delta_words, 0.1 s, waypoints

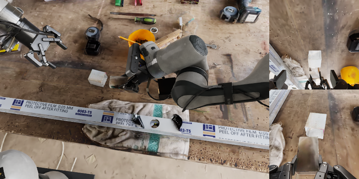R -80 664 369, -70 71 7, 10 1 99, 45. L -306 560 420, 55 82 -17, 30 0 96, 89. Camera 698, -4 89 45, 100 5 0

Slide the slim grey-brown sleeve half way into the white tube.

R left 11 down 7 away 9 tipright 1 close 40 L down 1 tipaway 0 close 1
